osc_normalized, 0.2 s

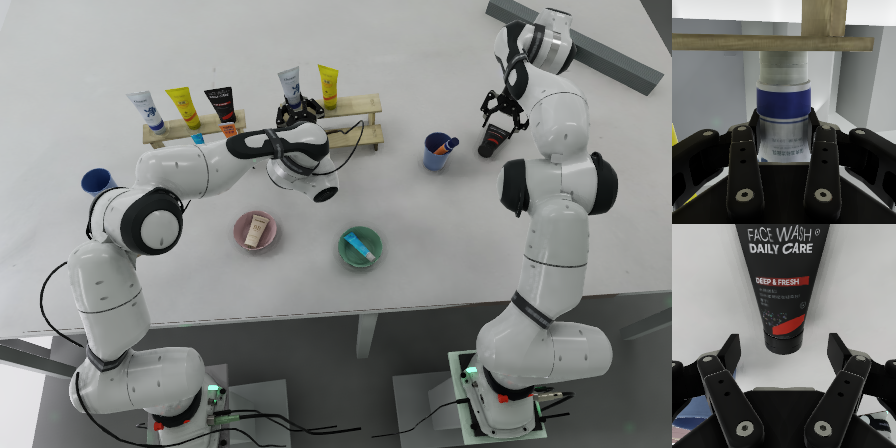R 655 -509 68, -32 25 -91, -61 -79 0, 78. L 749 81 166, 98 22 -3, -22 98 -1, 38. Camera -150 1 1143, 45 -1 -89, -7 -100 -2

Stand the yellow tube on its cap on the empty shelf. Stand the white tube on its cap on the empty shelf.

[-0.006, 0.009, -0.098, 0.000, 0.000, 0.000, -0.79, -0.014, 0.003, -0.015, -0.010, 0.015, 0.000, -0.78]
